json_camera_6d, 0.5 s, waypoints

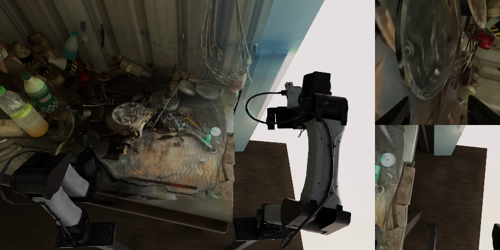R 317 -14 748, -1 10 100, 100 -1 1, 98. L -431 126 998, -34 -47 81, -24 -79 -56, 50. Camera 940, -1 -56 -83
{"right": {"position": [0.317, -0.014, 0.748], "rotation": [-0.011, -0.995, 0.099, 1.000, -0.010, 0.008], "gripper": 0.098}, "left": {"position": [-0.431, 0.126, 0.998], "rotation": [-0.910, 0.384, -0.159, -0.236, -0.793, -0.562], "gripper": 0.050}}

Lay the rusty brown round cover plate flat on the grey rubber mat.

{"right": {"position": [0.317, -0.014, 0.748], "rotation": [-0.011, -0.995, 0.099, 1.000, -0.010, 0.009], "gripper": 0.098}, "left": {"position": [-0.431, 0.127, 1.004], "rotation": [-0.910, 0.383, -0.161, -0.236, -0.794, -0.561], "gripper": 0.050}}
